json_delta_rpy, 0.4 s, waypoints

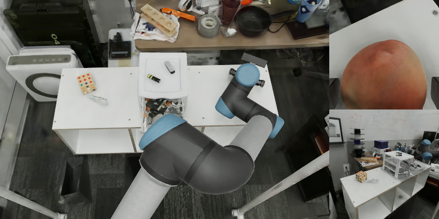R 778 -430 37, 49 -26 -83, -46 -89 0, 85. Camera 108 -77 1053, 46 -1 -89, -2 -100 0

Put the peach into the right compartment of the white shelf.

{"arm": {"position": {"x": 5.6, "y": -2.7, "z": -6.1}, "rotation": {"roll": 0.0, "pitch": 0.0, "yaw": -0.6}}}
